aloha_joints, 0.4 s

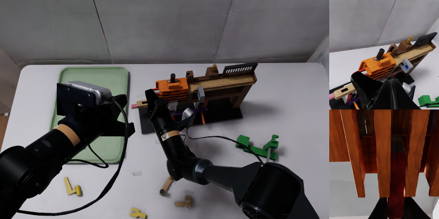R joints 52 121 -62 36 -61 70, 414 48 199, 93 38 -1, -2 2 -100, 12. L joints -32 65 -61 -6 25 -15, 305 97 387, 73 -54 -42, -42 -84 35, 0. Camera 67 12 864, 41 -1 -91, -1 -100 0
[-0.566, 1.129, -1.066, -0.108, 0.439, -0.267, 0.00, 0.903, 2.117, -1.078, 0.629, -1.061, 1.216, 0.12]

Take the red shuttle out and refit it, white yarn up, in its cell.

[-0.566, 1.129, -1.066, -0.108, 0.439, -0.267, 0.00, 0.894, 2.111, -1.051, 0.607, -1.080, 1.233, 0.07]
